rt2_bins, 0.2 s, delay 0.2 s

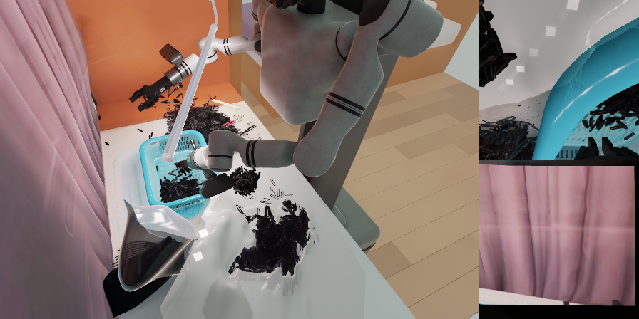R 417 -338 132, 92 23 -30, 24 -97 0, 62. L 337 -80 37, 16 -69 -70, 98 16 7, 13. Camera 432 568 707, -29 -63 -72, -91 41 1

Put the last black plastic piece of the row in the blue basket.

0 128 128 128 128 128 128 0 103 153 155 129 129 123 38
